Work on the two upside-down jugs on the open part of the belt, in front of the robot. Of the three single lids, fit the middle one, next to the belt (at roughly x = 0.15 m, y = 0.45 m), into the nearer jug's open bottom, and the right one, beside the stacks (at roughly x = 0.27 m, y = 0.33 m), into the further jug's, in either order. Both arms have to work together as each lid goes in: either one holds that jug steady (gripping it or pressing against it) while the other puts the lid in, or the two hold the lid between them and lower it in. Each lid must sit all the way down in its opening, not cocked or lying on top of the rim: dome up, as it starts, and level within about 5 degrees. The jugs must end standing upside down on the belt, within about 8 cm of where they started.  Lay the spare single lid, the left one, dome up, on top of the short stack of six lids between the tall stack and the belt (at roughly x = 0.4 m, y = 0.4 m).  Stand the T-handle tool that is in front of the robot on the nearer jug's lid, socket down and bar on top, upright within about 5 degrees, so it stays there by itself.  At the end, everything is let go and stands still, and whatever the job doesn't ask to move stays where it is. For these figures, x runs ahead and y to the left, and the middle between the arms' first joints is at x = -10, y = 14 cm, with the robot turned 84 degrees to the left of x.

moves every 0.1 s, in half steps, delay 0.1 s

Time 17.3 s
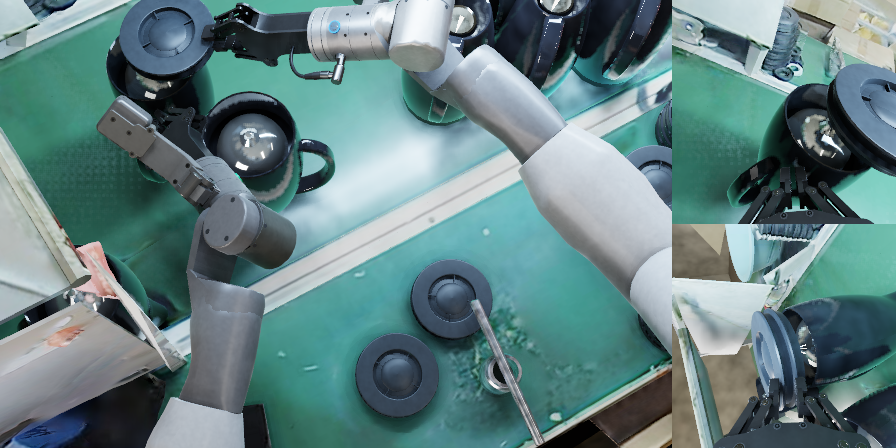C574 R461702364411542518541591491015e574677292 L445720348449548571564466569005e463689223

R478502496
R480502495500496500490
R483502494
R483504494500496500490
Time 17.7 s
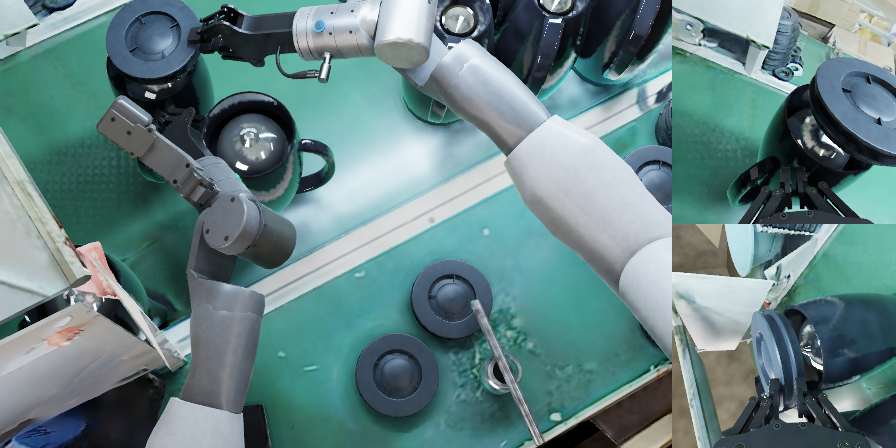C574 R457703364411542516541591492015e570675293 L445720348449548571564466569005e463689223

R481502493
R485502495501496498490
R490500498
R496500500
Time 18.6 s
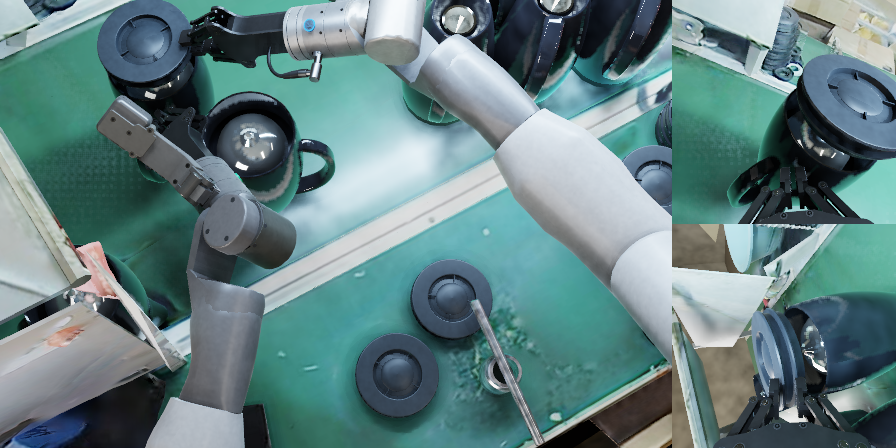C574 R455704363410542513542591493015e568673294 L445720348449548571564466569005e463689223

hold
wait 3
R500504500
R500508500
R501510498
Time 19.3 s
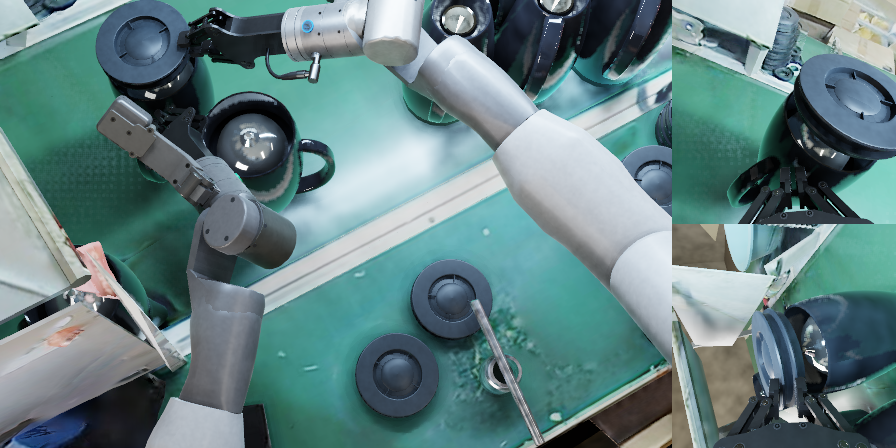C574 R455704363410542514542591494015e568673294 L445720348449548571564466569005e463689223

R502514496
R501516498
R501516498
R501514498
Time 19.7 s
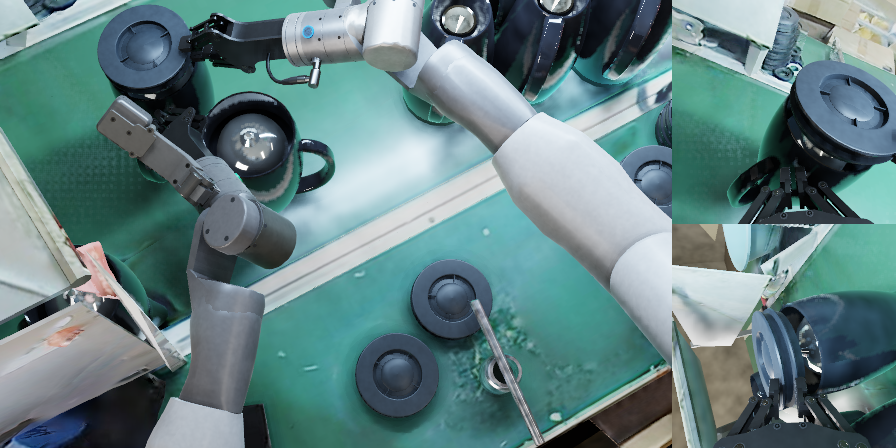C574 R455706363410542514542591494015e568673294 L445720348449548571564466569005e463689223

R500512500
R500512500
R498512499
R497508501
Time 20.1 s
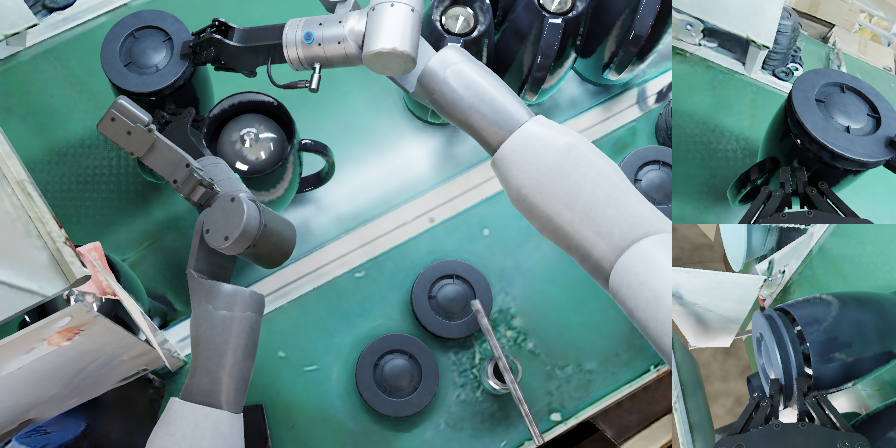C574 R455708362410542514542591494015e567674294 L445720348449548571564466569005e463689223

R497508501
R497508501
R498508499
R500508500
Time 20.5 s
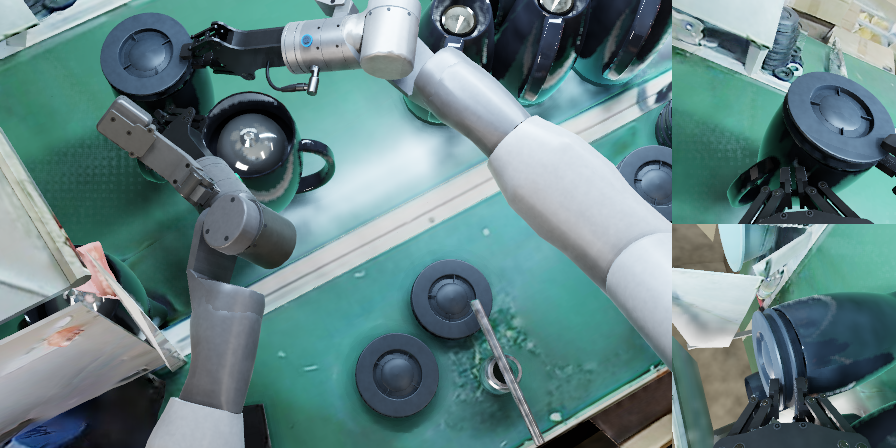C574 R454710363411543514542590494015e566673294 L445720348449548571564466569005e463689223

R500508500
R500510500
R503512499
R500500500
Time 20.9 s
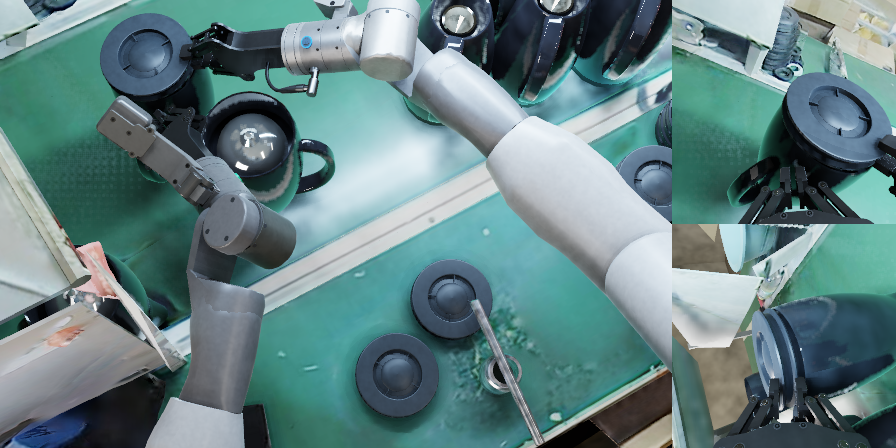C574 R454711363410542514541591494015e566673294 L445720348449548571564466569005e463689223

hold
hold
hold
hold
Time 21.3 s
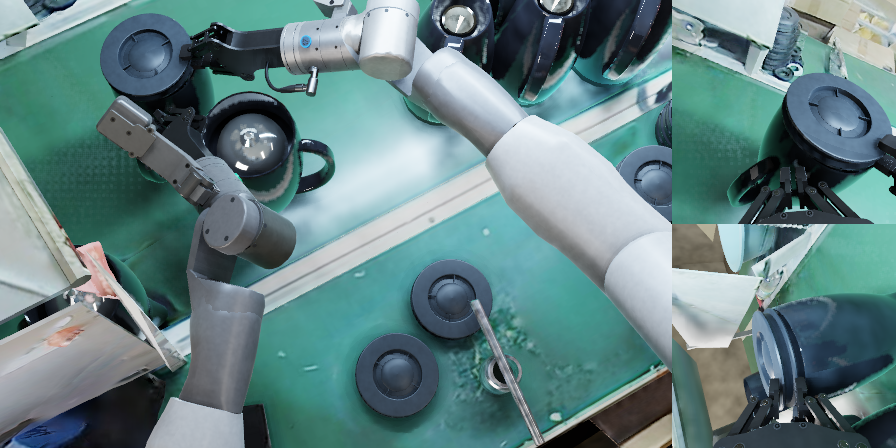C574 R454711363410542514542591494015e566673294 L445720348449548571564466569005e463689223

R500500500499500502514
R500498500
R504496500
R509500500501500498496
R513500500
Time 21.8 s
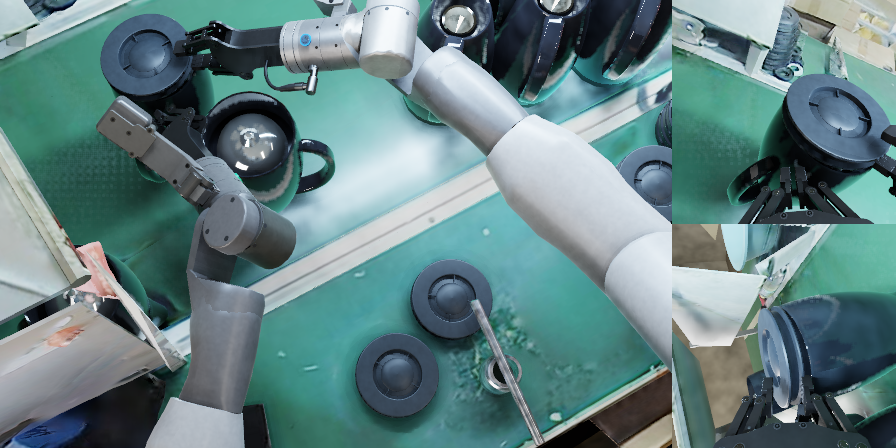C574 R454710362410542513542591494025e567673294 L445720348449548571564466569005e463689223

R515496500
R510486502501502503495
R505482504501502503495
R503482503
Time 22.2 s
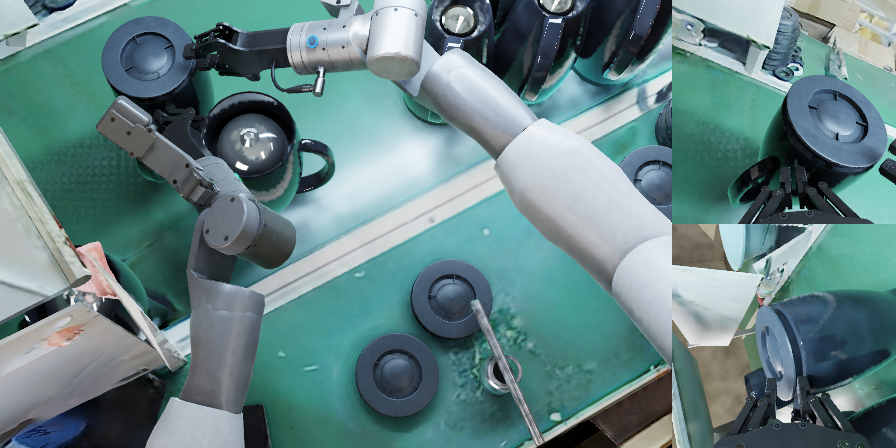C574 R456708362410542513542591494017e568674293 L445720348449548571564466569005e463689223

R497488505500500500492
R490492507500500500493
R485492504499500502495
R484492501
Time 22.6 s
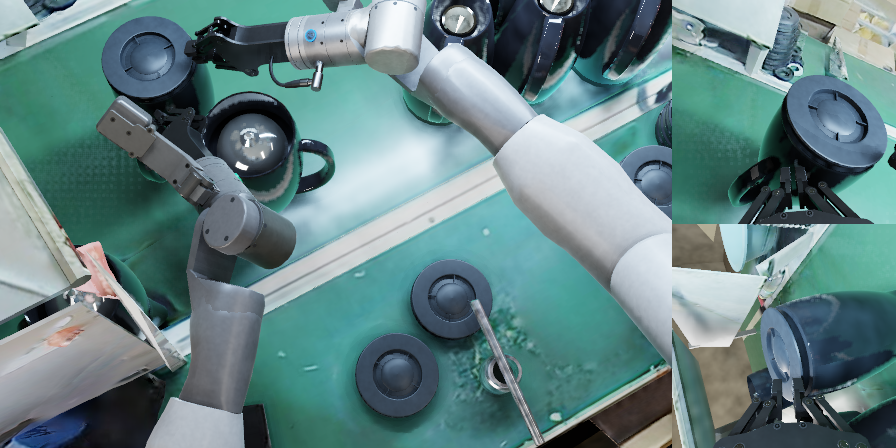C574 R455707363410542513542591493009e567673294 L445720348449548571564466569005e463689223

R483496503
R483496503
R483498503
R485498504
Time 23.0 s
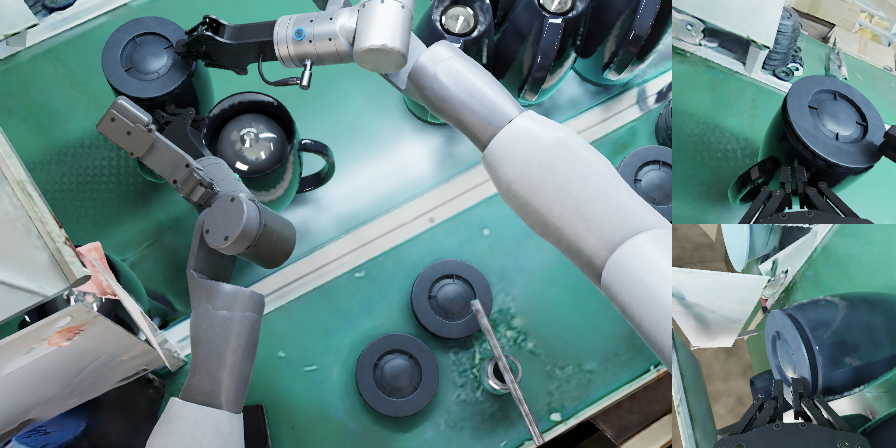C574 R452707363410542513542591493008e564671294 L445720348449548571564466569005e463689223

R484498501
R484498501
R488498503
R494500504
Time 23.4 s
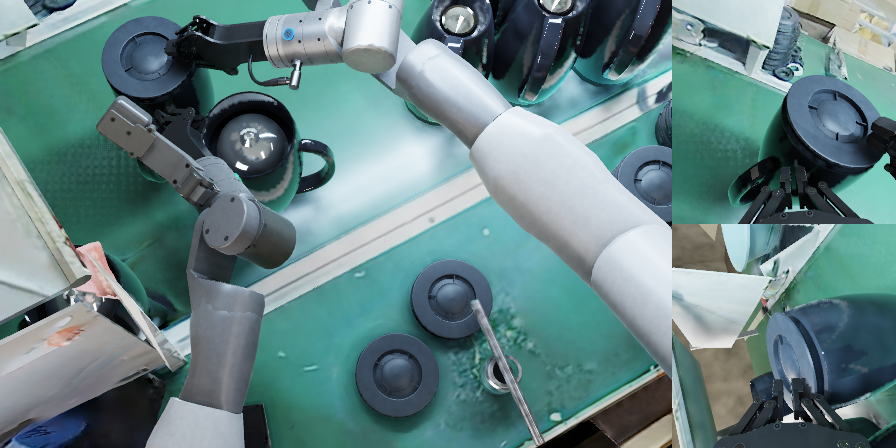C574 R449708363410542513542591493008e561669295 L445720348449548571564466569005e463689223

R497502501
R498504499
R497504501e506494507
R499506502e506494507
